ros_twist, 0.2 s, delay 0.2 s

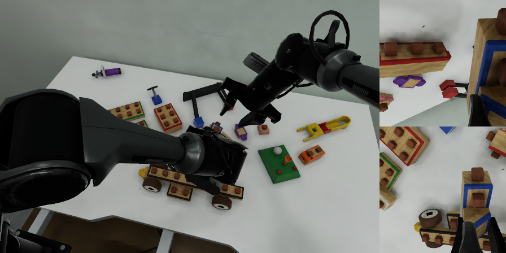R 376 -54 200, 3 40 -91, -19 -90 -40, 47. L 337 -11 133, 63 16 -76, 20 91 36, 31. Camera 21 -22 643, 56 12 -82, 21 -98 0

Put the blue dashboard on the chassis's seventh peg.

right_twist: {linear: {x: -0.001, y: 0.019, z: -0.063}, angular: {x: -0.01, y: 0.02, z: 0.00}}
right_gripper: {position: 0.046}
left_twist: {linear: {x: -0.002, y: 0.001, z: -0.001}, angular: {x: 0.00, y: 0.00, z: 0.00}}
left_gripper: {position: 0.000}
